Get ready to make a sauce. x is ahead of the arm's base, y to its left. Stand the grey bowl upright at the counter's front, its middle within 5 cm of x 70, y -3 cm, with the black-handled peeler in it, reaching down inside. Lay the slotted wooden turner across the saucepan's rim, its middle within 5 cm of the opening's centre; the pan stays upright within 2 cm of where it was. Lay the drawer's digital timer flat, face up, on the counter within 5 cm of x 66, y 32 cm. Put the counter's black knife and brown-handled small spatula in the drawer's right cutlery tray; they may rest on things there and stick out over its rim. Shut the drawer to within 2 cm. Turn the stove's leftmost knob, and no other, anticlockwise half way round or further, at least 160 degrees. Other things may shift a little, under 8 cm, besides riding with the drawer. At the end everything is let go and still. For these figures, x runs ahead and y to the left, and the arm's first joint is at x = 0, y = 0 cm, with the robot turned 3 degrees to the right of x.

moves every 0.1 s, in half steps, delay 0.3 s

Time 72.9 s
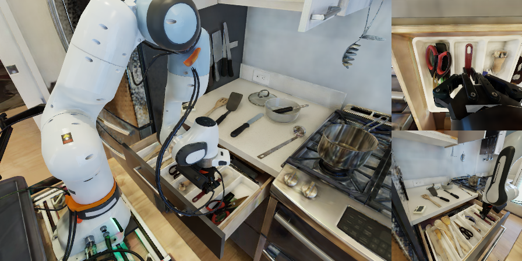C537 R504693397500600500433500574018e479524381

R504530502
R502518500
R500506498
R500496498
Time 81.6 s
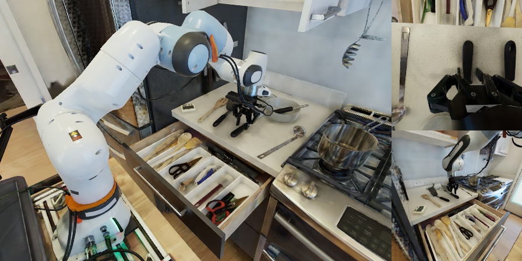C537 R552662468488599489429499570048e483545398

R519516516500500496460
R519516516500500496460
R515516513500500496460
R511512511500500496465
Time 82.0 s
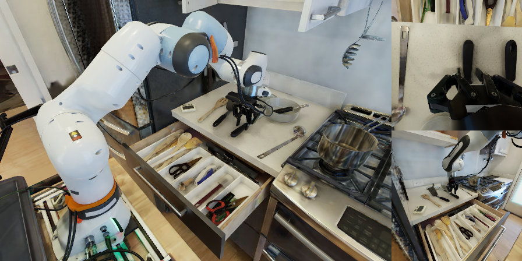C537 R552662468488599490429499570047e483545398

R505506506500500498474
R502506504500500498475
R500506500500500498475
R498506498
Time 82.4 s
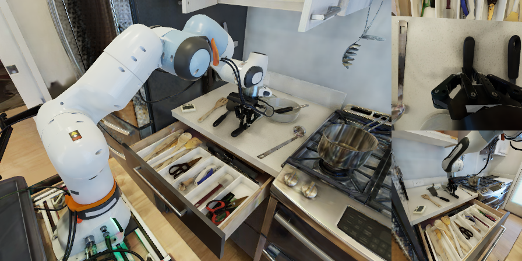C537 R554663469490599490429499570026e483548398

R498506498
R498506498
R498506498
R493506493
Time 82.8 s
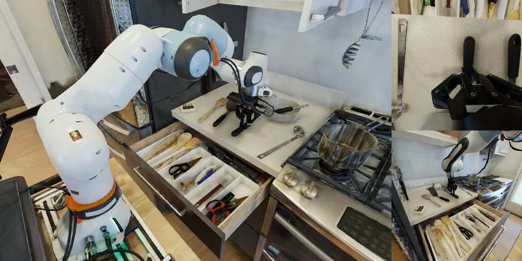C537 R554663470490599490429500570026e483548399

R489506489
R489506489
R489506489
R489506489
R489506489
R489506487
R489506487
R489506487
R489506487
R474500476
R457492462
R436480446
R416470429
R398458407496500504490
R387446392496502504490
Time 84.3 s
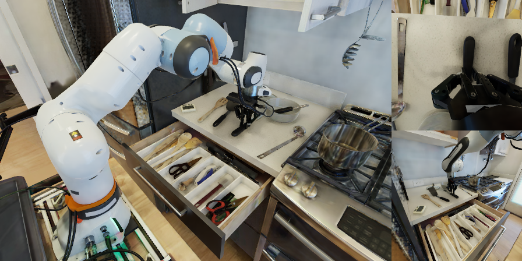C537 R554663470492599492428500570026e482546398

R375434371
R368422354
R370424332498504504490
R373428318497506506490
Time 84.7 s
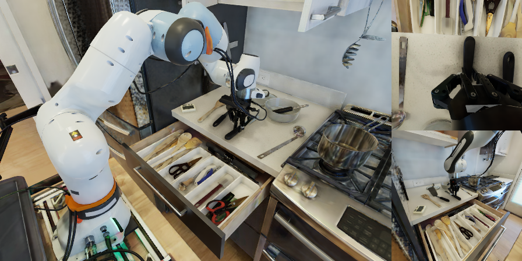C537 R544663462491599490428501570026e478535395

R378438311497506506490
R384446311499506506490
R386452313501506506490
R387454318501506506490
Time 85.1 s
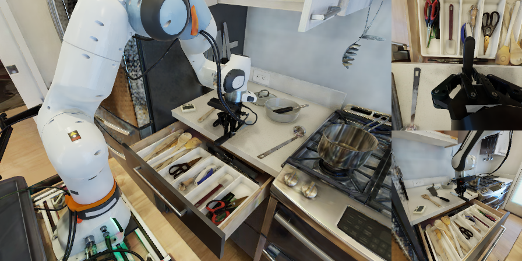C537 R532658446490599488429502570026e471520387

R390458328501506506490
R396460336502506504490
R411486368502504504490
R425514395502502504490
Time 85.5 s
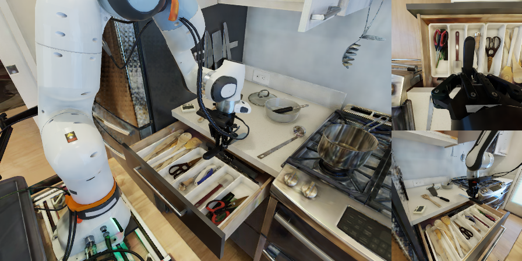C537 R519655421487598485432502573026e462509376

R447550435501500506490
R465576461499500508490
R482596480497498508490
R493608489497498510490
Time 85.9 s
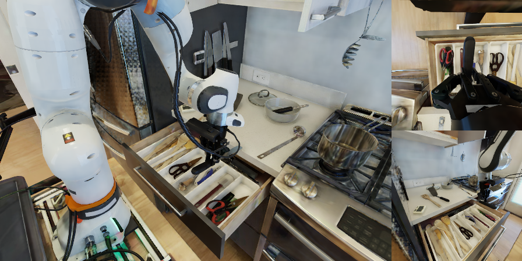C537 R508656400484597484434502575026e455503368

R502608496502498500490
R512602503511498491490
R514594505518500481490
R514584505520500478490
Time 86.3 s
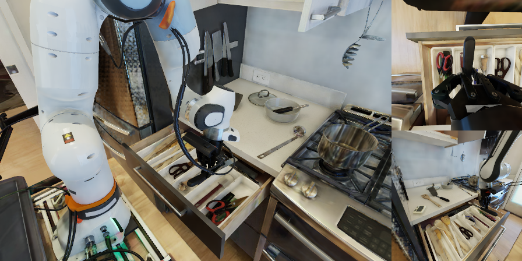C537 R504670397481597483434501575026e463509373

R510570503520500478490
R506558501518500481490
R506542503513500487490
R508532505509500491490
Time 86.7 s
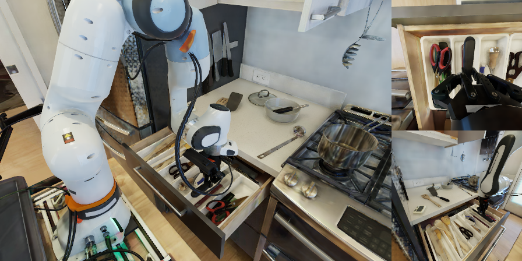C537 R507686400491599492434500575026e474519379

R508520503504500494490
R508512501
R504502498
R502494496
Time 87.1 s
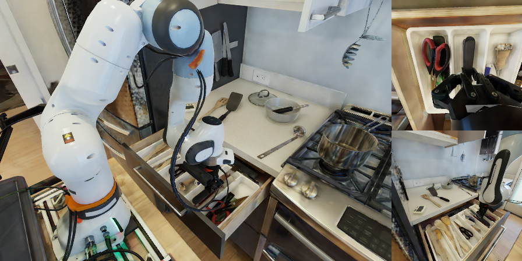C537 R508695401498600498434500575026e480527383

R500490496
R498488496
R498488496500500500517
R498488496500500500517
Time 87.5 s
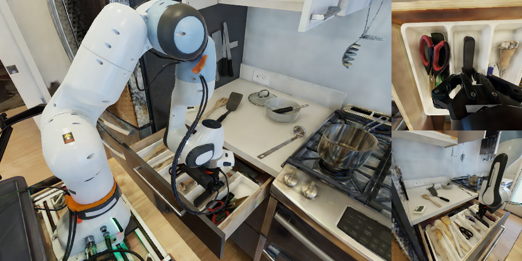C537 R509698401499600499434500575026e482529384

R498488496500500500517
R498488496500500500510
R498488496
R498488498
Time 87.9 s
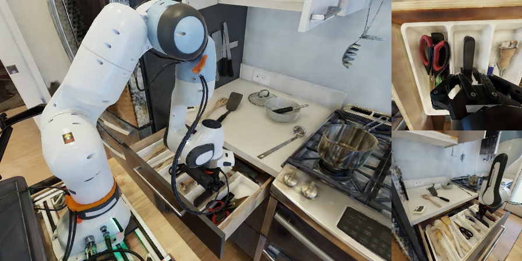C537 R509698401499600499434500575037e482529384

R496490498
R494492496
R494494496
R496498498
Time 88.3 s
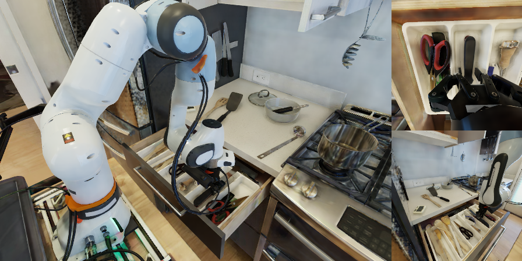C537 R510697401499600499434500575043e482529384

hold
hold
hold
hold
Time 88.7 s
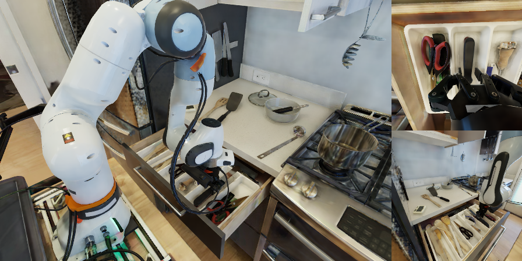C537 R509696401499600499434500575043e481528383

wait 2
R498482498
R496460496
R491424493498500502460
R483392490498500504460
R461362487493498507460
R441342481489496513471
R419352463487494517480
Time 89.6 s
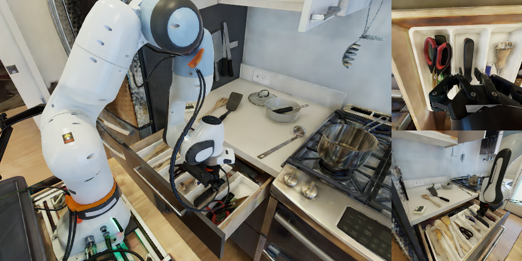C537 R509692400499600498434500575035e478524381

R404366448487494517490
R390408424487496517500
R381446407487498517500
R378474399487498517500
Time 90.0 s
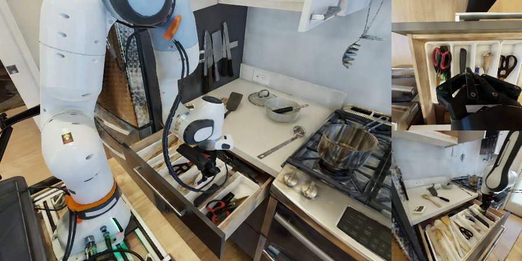C537 R502673397491599491433500574001e464509373

R380488397487498517500
R394496403487498517500
R405498410487498515500
R432512432491498509500
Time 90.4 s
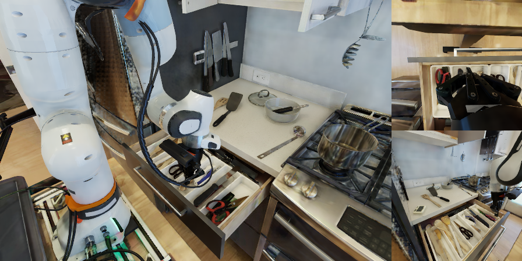C537 R484665383481597482433501574000e450500364

R452526452496500506500
R478544476
R495562494
R504576502
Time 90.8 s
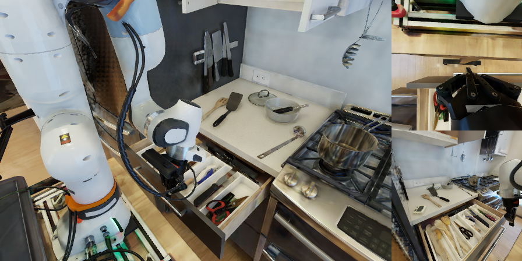C537 R468666369473593474432500573000e447499362

R507586507
R511592511
R515594513
R524582522502500496500
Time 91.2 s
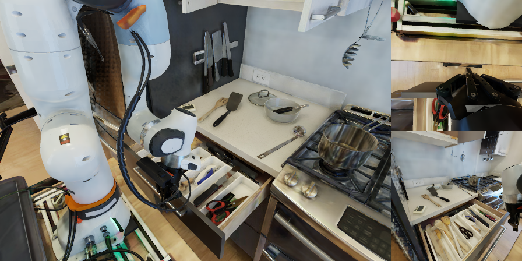C537 R465672365473592474431500573000e454502364

R533568531503500494500
R545550538505500492500
R550536544505500490500
R556526549509500489500
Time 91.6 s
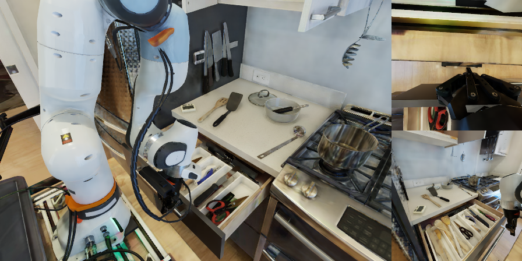C537 R465682366472593475432499573000e467510371

R557522555511500487500e521522516
R570524570516500481500
R592526592522500474500
R617530614529500468500
